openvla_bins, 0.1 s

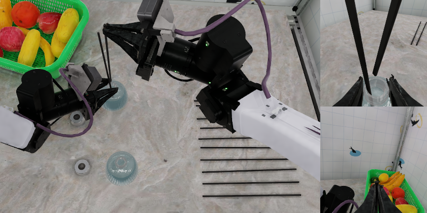R -82 -127 482, -94 -34 -2, 32 -89 31, 3. L -127 -50 725, 80 -35 49, 54 77 -34, 29. Camera 708, 9 -45 -89

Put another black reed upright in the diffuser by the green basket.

128 128 128 128 128 128 1 128 128 128 128 128 128 51
